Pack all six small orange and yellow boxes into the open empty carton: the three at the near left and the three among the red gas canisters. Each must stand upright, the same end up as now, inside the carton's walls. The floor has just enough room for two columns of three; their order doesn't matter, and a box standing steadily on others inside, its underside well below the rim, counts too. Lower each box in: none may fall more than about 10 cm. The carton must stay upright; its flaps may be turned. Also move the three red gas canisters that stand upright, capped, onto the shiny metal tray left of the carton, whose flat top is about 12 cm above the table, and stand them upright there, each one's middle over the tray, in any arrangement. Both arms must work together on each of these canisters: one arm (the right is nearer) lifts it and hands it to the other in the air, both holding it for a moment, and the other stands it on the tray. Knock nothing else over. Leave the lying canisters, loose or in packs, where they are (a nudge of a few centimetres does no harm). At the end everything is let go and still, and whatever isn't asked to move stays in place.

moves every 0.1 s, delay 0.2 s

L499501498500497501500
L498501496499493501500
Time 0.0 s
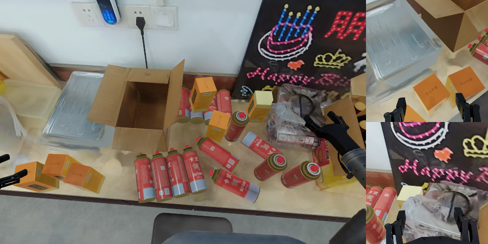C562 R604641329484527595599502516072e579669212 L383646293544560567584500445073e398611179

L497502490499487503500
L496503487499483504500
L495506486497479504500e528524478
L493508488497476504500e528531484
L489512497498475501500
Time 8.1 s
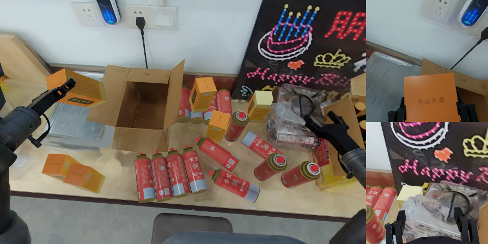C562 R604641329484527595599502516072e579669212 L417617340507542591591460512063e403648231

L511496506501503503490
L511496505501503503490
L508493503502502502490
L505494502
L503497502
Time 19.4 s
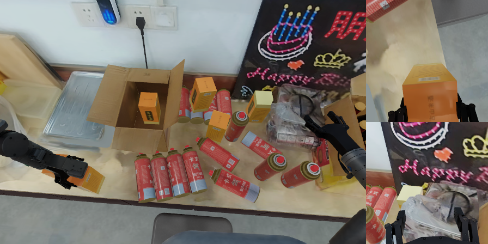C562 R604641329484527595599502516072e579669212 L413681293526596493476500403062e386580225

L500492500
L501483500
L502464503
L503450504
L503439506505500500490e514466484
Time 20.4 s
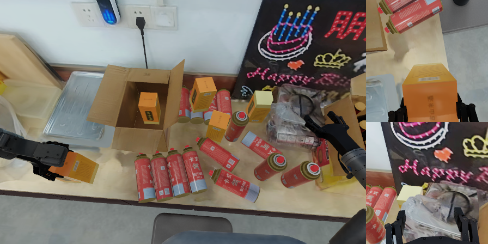C562 R604641329484527595599502516072e579669212 L418645294533594510486515402062e393567209

L535457520526490492490
L541457528526491493490
L544469537519496498490
L545481543513501503490e476524543
L546492546508505506490e472528570
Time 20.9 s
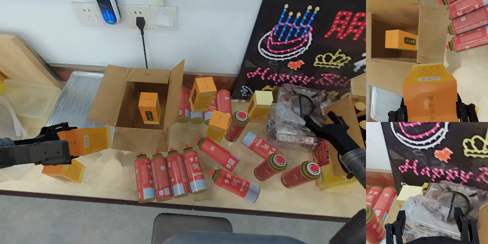C562 R604641329484527595599502516072e579669212 L435625306537577551508552415062e391583197

L545496546505507507490
L537498538502506505490
L532498531502505502490
L522497523502503501490
L517496515501503500490
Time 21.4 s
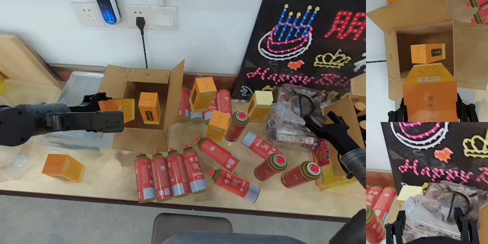C562 R604641329484527595599502516072e579669212 L453625326531578555495559419062e384597228

L508494508
L503495504
L500496502
L501496502
L501495502
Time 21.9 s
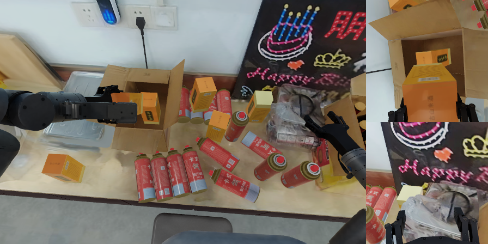C562 R604641329484527595599502516072e579669212 L457625329532578553493558419062e386605239

L500495502
L500497501
L500498501
hold
hold
L499505503497500501490
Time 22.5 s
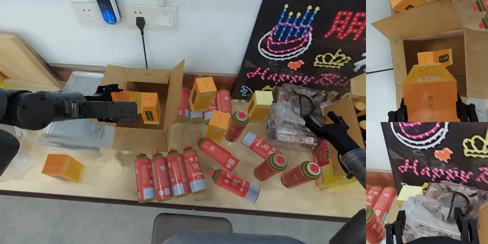C562 R604641329484527595599502516072e579669212 L457625330533577554493559420062e387605241

L499511506493500501490
L501519509489500500490
L500524512486500500490e506485522
L498525513485500501490
L496522515486499502490
L498523513486499501490
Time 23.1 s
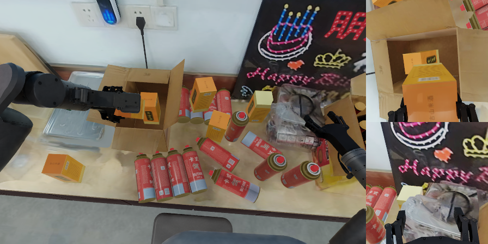C562 R604641329484527595599502516072e579669212 L457635334531587537492541409062e390603249

L498524512487500501490
L498527511488500501490
L498528510489500502490
L499529509489500501490
L499528509489500501490
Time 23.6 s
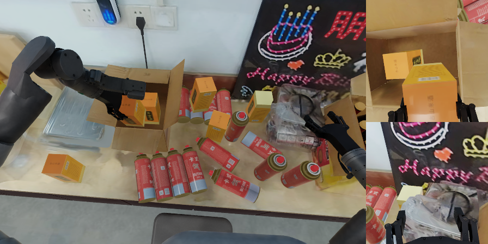C562 R604641329484527595599502516072e579669212 L456648340529594517492520402062e396595260

L498530508490499501490
L499531507492499501490
L500534502493500500490
L500535500494500500490e510498512
L500535498495500501490e508496509
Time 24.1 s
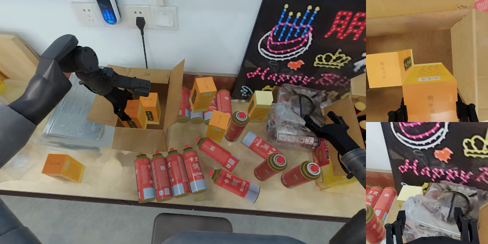C562 R604641329484527595599502516072e579669212 L456663344528596503492506401062e402594269

L497532498497500502490
L500527497
L500524495
L501517496
L501514497e504495504
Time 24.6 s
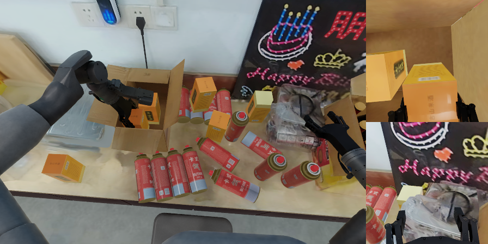C562 R604641329484527595599502516072e579669212 L455677344527596500492502400062e405595272

L501508498499501500514e505491504
L498501499499501501511
L499500499499500501508
L500502498
L500502497
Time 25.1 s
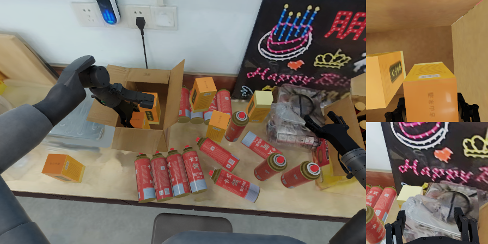C562 R604641329484527595599502516072e579669212 L455679344527596499492501400071e406594273

L500502497
L500502498
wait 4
L500494499
L500487500
L500479502
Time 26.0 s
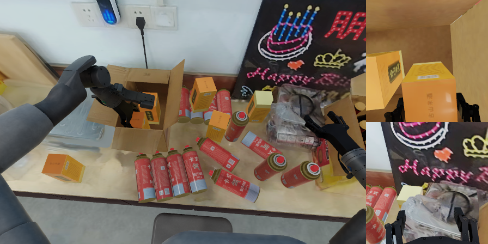C562 R604641329484527595599502516072e579669212 L455680344526596498491500400071e406594273

L500474502502500499500
L500464503505500499500e495479491
L499455505506499499500e494475488
L490454501508493499500
L483459495509488497500
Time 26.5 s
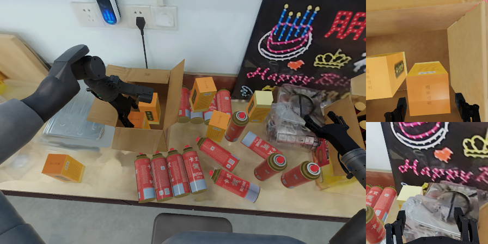C562 R604641329484527595599502516072e579669212 L456664344527596502491504400071e402589268

L473474486509481494500
L467486481508476492500
L464493477507474492500
L465492478507474492500
L465493476506474492500
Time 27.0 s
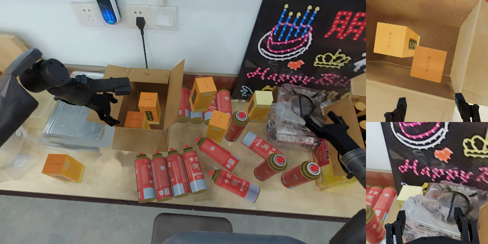C562 R604641329484527595599502516072e579669212 L441653337531591526530516406071e390591247

L463494476506474493500
L462497474505474493500
L461499471503473493500
L459503468500473494500
L459506467499473495500
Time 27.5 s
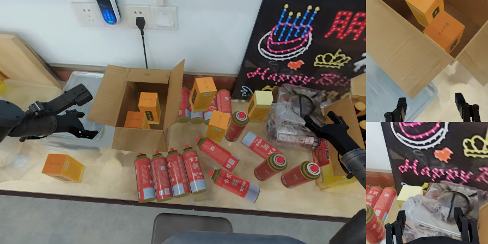C562 R604641329484527595599502516072e579669212 L421652324524585546573516433071e384604219

L457510464497473495500
L457513462495473494500e510492459
L457517463494474495500e509476462
L455522462492475498500
L467528474494481498500
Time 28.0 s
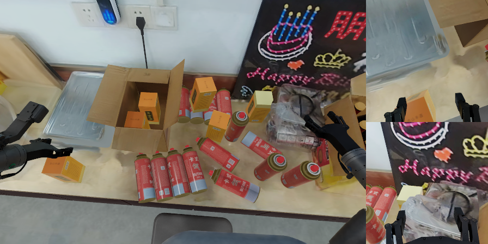C562 R604641329484527595599502516072e579669212 L399658307510587549597503474071e388610199

L481532488497487499500
L493525497499493499500e500486498
L498516501500497499500e498478501
L496510498
L497504498
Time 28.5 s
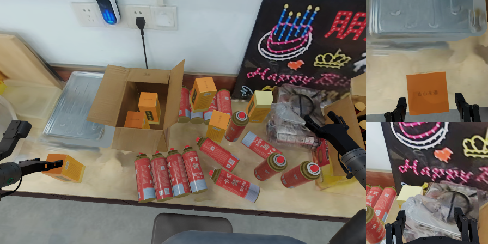C562 R604641329484527595599502516072e579669212 L391670301503589546600499495071e390605193

hold
hold
hold
hold
hold
hold
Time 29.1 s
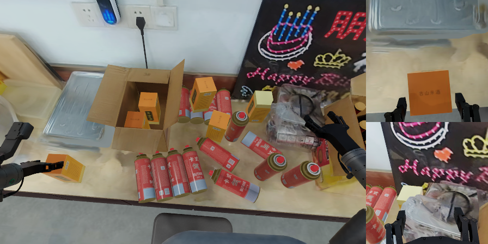C562 R604641329484527595599502516072e579669212 L390671301502589545600500495071e389602194

L499507502
L499514504
L500518503
L501518502e496486509
L501517501e496484509
L499517499
L499509499499500500460
